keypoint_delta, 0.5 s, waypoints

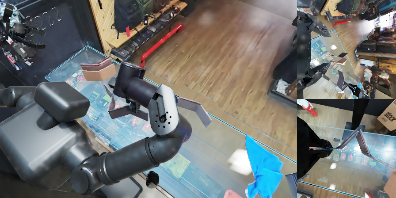R -64 806 441, 0 100 1, 43 -1 90, 5. L -569 635 792, 76 60 24, 31 -2 -95, 103. Camera 890, 0 84 54, 100 0 0

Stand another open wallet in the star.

R502509502488499479506500516
